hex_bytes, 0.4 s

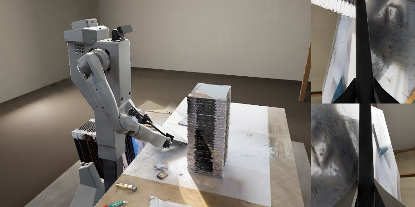R 111 1024 1977, 21 31 93, 43 -88 20, 18. L -35 1010 2237, 83 37 -42, -47 86 -18, 18. Camera 1142, 0 34 94, 100 0 0

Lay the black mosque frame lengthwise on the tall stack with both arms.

8ECAA17C77B27C67CBFFF82953B71F83684286BFFF
